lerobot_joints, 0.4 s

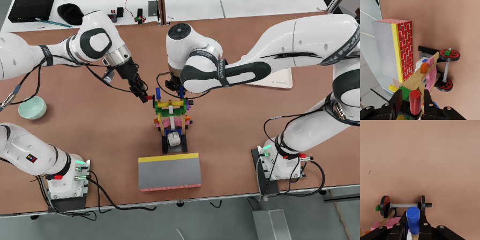R joints 29 -3 34 -124 -1 122 64, 240 -55 258, 4 -2 -100, 0 -100 2, 19. L joints -36 -11 -11 -134 -41 112 -124, 206 105 291, -47 -35 -81, 86 2 -51, 36. Camera -264 -18 1050, 42 -2 -91, -8 -100 -1
{"right_j1.pos": 29.0, "right_j2.pos": -2.7, "right_j3.pos": 34.0, "right_j4.pos": -123.8, "right_j5.pos": -0.9, "right_j6.pos": 121.9, "right_j7.pos": 64.4, "right_grip.pos": 22, "left_j1.pos": -36.3, "left_j2.pos": -11.4, "left_j3.pos": -11.0, "left_j4.pos": -134.3, "left_j5.pos": -41.2, "left_j6.pos": 111.6, "left_j7.pos": -123.7, "left_grip.pos": 41}

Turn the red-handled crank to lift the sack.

{"right_j1.pos": 29.1, "right_j2.pos": -3.0, "right_j3.pos": 34.0, "right_j4.pos": -124.8, "right_j5.pos": -0.7, "right_j6.pos": 123.0, "right_j7.pos": 64.3, "right_grip.pos": 0, "left_j1.pos": -37.0, "left_j2.pos": -9.7, "left_j3.pos": -10.8, "left_j4.pos": -133.3, "left_j5.pos": -41.3, "left_j6.pos": 112.2, "left_j7.pos": -122.4, "left_grip.pos": 41}
